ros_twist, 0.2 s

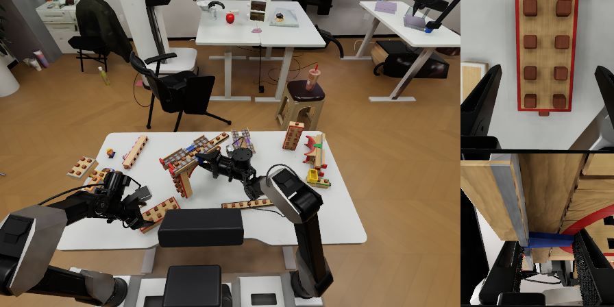R 377 36 195, 41 91 -5, -8 -2 -100, 39. L 229 228 71, 26 -41 -87, -85 -53 0, 84. Camera -86 -54 804, 62 -4 -78, -4 -100 1

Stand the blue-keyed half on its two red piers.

right_twist: {linear: {x: 0.037, y: 0.120, z: 0.000}, angular: {x: -0.02, y: 0.00, z: -0.36}}
right_gripper: {position: 0.000}
left_twist: {linear: {x: 0.000, y: 0.000, z: 0.000}, angular: {x: 0.00, y: 0.00, z: 0.00}}
left_gripper: {position: 0.084}
